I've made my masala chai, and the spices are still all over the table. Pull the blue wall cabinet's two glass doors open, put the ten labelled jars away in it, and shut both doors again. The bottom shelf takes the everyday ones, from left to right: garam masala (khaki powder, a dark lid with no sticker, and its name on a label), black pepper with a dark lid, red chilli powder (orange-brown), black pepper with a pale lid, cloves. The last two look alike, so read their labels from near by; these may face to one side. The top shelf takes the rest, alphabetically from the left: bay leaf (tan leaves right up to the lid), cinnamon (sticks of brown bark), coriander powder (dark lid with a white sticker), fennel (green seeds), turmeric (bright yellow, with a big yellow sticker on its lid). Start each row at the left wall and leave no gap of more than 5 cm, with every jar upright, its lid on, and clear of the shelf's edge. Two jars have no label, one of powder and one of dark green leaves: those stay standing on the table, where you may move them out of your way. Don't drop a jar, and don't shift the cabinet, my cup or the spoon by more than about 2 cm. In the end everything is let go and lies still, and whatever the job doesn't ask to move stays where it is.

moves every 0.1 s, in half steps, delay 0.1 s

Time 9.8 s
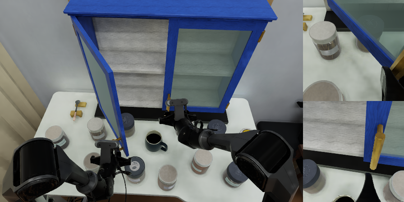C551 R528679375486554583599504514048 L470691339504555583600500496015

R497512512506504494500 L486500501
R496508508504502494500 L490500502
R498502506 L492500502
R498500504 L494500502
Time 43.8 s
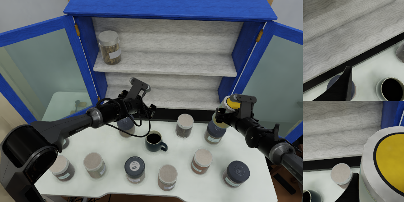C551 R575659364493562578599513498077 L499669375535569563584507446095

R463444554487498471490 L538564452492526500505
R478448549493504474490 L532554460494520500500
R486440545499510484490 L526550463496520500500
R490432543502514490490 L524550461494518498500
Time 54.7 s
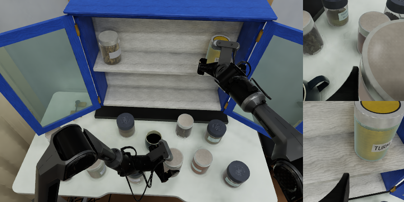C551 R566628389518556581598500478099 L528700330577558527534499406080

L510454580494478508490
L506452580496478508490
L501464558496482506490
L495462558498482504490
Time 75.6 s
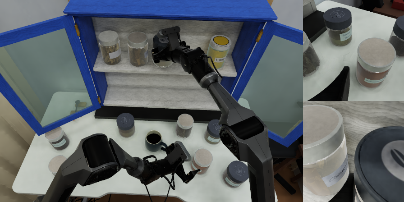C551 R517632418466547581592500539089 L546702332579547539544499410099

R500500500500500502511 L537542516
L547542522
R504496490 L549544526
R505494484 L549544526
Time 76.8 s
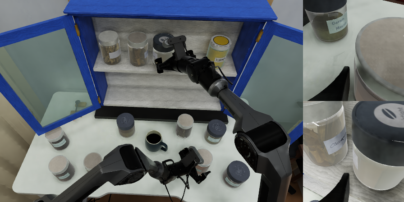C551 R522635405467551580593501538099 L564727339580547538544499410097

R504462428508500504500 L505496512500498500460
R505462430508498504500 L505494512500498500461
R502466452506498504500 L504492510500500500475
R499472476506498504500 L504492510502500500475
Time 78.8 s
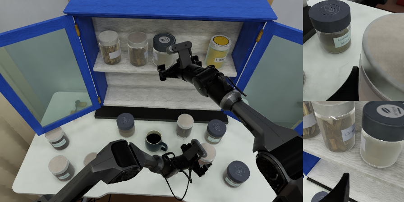C551 R523629393466547581592500538099 L564714341578549538544499410080

L504458496
L504462496
L504464496
L504464494
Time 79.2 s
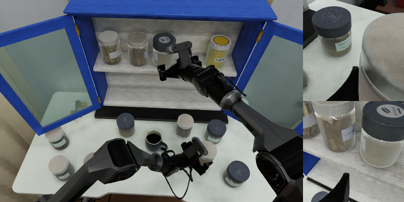C551 R523629393466547581592500538099 L564710341578549538544499410080

L504464494
L504470494
L506476494
L506480494
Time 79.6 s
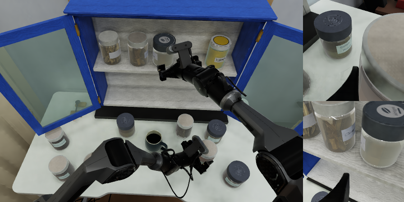C551 R523629393466547581592500538099 L564708341578549539545499410080

L504482494
L506480494
L506480494
L506482494
L504488496
L502494498
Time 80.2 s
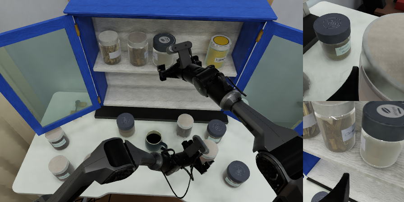C551 R523629393466547581592500538099 L564707340579548538544499410080

hold
hold
hold
hold
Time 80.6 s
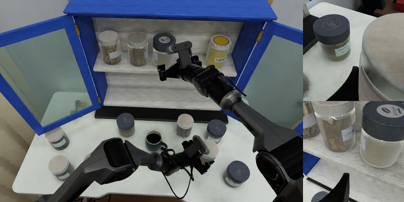C551 R523629393466547581592500538099 L564706340579548538544499410080

hold
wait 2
L485492519500496500490
L472486537500492502490
L459478558500486502490
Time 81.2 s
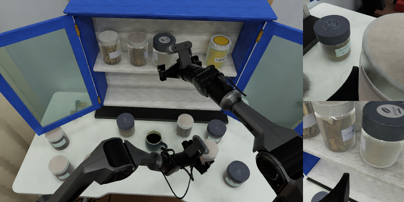C551 R523629393466547581592500538099 L563705341579547539545499411080

L449476571502482502490
L443478573500480502490
L441482571500480502490
L443482567498482502490
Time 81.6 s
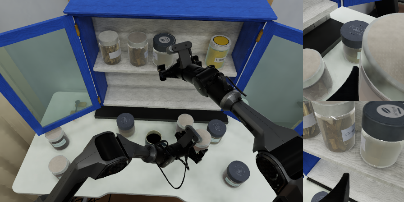C551 R523629393466547581592500538099 L555700353575546548554499416080

L441480565498482504490
L439480563498482504490
L437482561498482504490
L435484559498482504490
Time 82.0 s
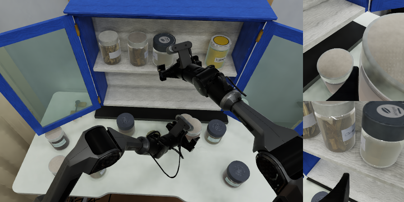C551 R523629393466547581592500538099 L546695363569546556563500422080

L433484557498482504490
L431484553498482504490
L428484552496482504490
L426484550496482504490
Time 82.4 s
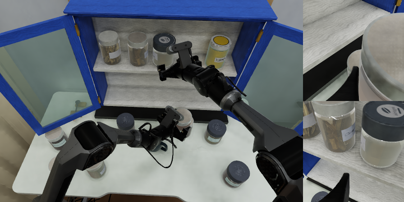C551 R523629393466547581592500538099 L536691372563546563570500429080

L426484550496482504490
L424484546498482502490
L424486544496482502490
L426486546496484502490
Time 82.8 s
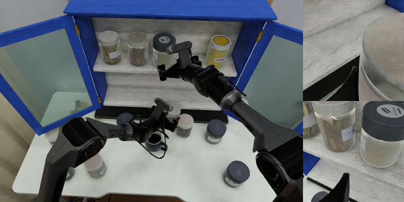C551 R523629393466547581592500538099 L525687380556546569578499437080

L430486551496484502490
L449494563498486504490
L468500574498488504490
L494504582498494502490
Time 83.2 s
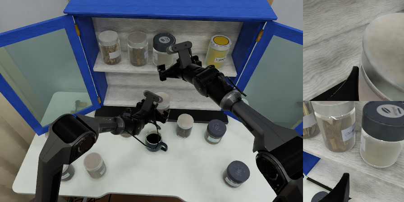C551 R523629393466547581592500538099 L516684389550546573583499444080

L510514584
L518524579
L520530573496502504490
L512526547
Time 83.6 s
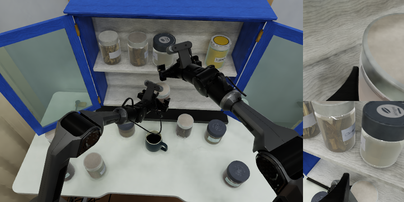C551 R523629393466547581592500538099 L518684403549545574584499445080

L510522542
L510520542
L510518538
L506518534
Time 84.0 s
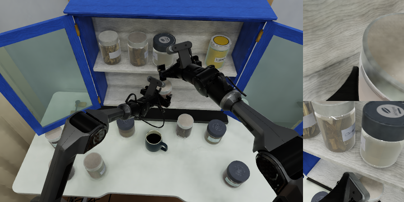C551 R523629393466547581592500538099 L520686409549546574584498445080

L505520528
L503520526
L501518522
L501516520
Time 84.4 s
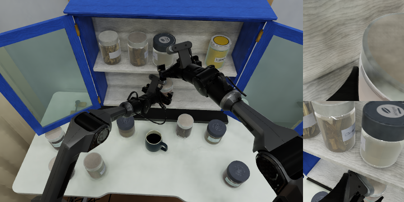C551 R523629393466547581592500538099 L522688412549546574584498445080

L501516520
L501516522
L501516522
L499516516
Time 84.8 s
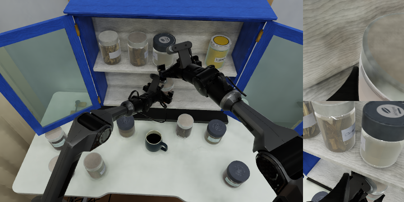C551 R523629393466547581592500538099 L523689415549546574583499445080

L496514510
L496512506
L496510506
L496508506
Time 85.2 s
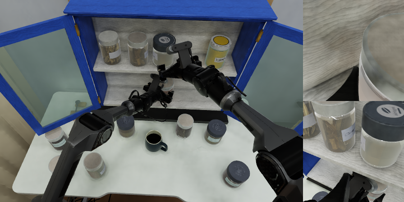C551 R523629393466547581592500538099 L523690416549546574583499445080

L494508504
L496504502
hold
hold
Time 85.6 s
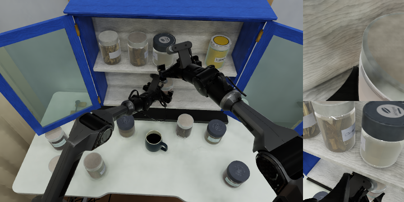C551 R523629393466547581592500538099 L522690416549547573583499445080

hold
R502500500 L500504500
L502508500
L500506500500500500521
L500506500500500500521
L500508498500500500514
L500510498
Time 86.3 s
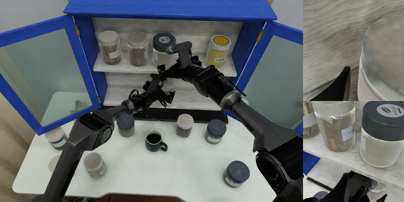C551 R523629393466547581592500538099 L522689417549546574583499445098

L500512496
L498512496
L498512496
L498512496
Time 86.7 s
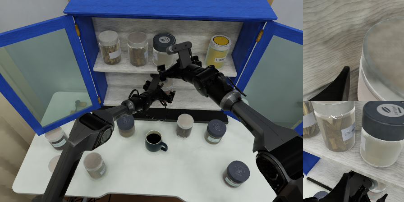C551 R523629393466547581592500538099 L523689417549546574583499445099

L498512496
L493512486
L487510479
L483502471
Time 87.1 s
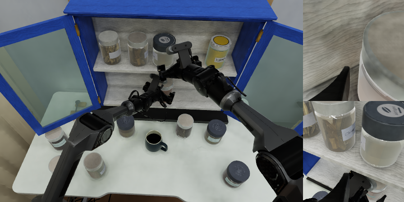C551 R523629393466547581592500538099 L521693415549548573583499445099

L480484469
L480472465
L480472461
L481472447
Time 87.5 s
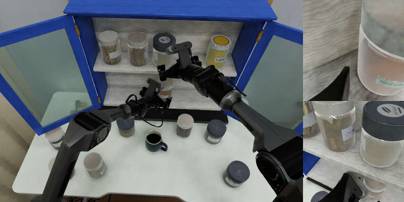C551 R523629393466547581592500538099 L517693409548548573584499445099

L481474437
L477470431502500498500
L471468431500498498500
L453468446498494500500
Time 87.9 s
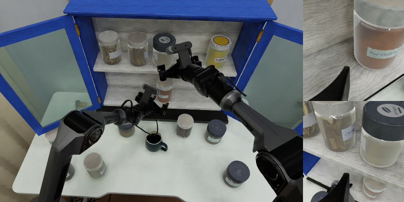C551 R523629393466547581592500538099 L512691398548549573583500445099

L438470461496492500500
L427474476496490502500
L419476484494488502500
R482512493498496500500 L416478492494486500500
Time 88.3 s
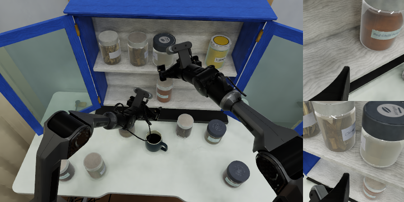C551 R523629393466547581592500538099 L503688392545552573586499448099

R463526488498490500500 L416480492492484500500
R445540483498486500500 L415486490490486502500
R433552479498484498500 L417488488490486502500
R429558477496484498500 L415490484490486502500
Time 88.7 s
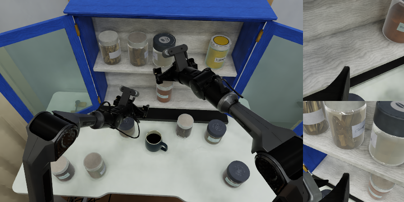C551 R517633390461547579590501544099 L487685391537555575590498457099

R431560477496484498500 L417490482490486502500
R433560477496484498500 L417492478490486502500
R435560475496484498500 L419492476490486502500
R435560473498484498500 L419494472488486503500
